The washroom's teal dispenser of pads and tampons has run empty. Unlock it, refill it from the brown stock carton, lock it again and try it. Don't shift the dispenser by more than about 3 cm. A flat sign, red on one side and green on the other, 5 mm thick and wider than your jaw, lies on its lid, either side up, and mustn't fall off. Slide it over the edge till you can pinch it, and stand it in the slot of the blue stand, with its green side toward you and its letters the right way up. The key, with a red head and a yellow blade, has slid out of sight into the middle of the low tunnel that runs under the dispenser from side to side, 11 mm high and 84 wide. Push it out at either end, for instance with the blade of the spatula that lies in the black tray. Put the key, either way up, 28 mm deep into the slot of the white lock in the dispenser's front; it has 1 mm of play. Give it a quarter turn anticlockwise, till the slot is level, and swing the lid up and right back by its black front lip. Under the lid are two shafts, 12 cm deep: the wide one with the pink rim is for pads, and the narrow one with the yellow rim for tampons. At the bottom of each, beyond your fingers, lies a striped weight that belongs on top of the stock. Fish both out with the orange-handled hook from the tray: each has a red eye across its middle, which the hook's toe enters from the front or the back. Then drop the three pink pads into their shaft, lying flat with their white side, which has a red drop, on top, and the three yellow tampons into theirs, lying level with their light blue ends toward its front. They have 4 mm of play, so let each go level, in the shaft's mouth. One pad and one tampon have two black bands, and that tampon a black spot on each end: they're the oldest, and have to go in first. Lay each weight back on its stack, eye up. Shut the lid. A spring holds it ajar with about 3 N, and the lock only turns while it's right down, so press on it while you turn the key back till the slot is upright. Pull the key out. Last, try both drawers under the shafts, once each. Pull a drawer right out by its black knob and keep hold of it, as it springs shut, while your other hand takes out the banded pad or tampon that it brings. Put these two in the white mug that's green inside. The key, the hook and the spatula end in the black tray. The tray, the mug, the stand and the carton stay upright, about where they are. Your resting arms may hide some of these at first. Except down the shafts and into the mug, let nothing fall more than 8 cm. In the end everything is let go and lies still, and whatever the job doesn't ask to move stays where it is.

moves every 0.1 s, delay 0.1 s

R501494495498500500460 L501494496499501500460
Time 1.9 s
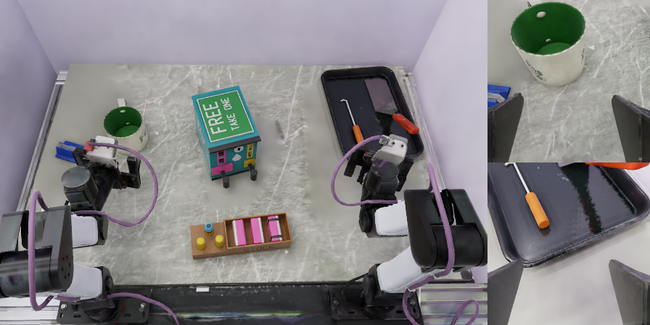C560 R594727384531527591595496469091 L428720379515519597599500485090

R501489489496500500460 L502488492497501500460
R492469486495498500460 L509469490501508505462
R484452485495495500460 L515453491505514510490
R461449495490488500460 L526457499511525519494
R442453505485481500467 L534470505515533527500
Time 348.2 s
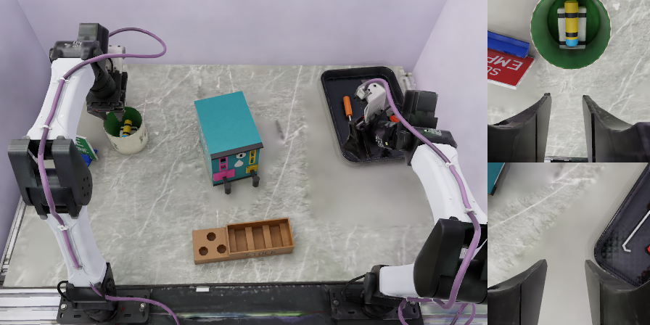C560 R570701383448562559575500566041 L425702397497594534600501504031

hold
hold
hold
hold
hold
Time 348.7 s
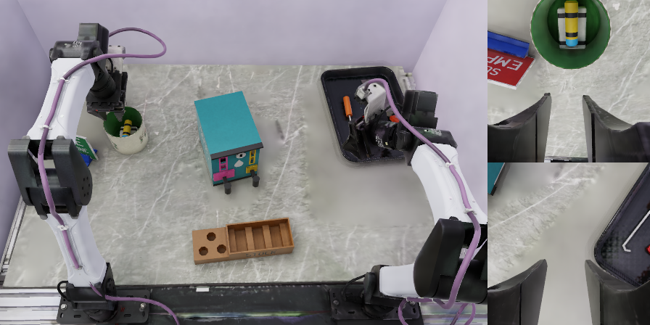C560 R570701383448562559575500566041 L425702397497594534600501504031

hold
hold
hold
hold
hold
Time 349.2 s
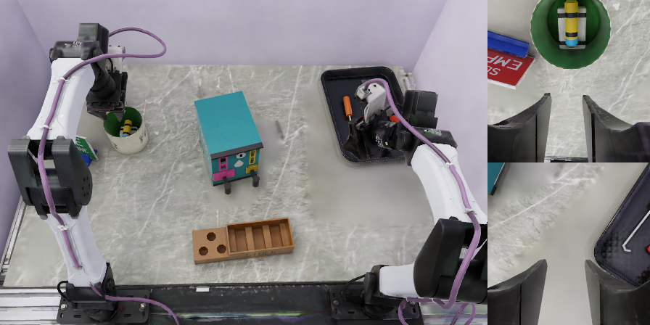C560 R570701383448562559575500566041 L425702397497594534600501504031

done
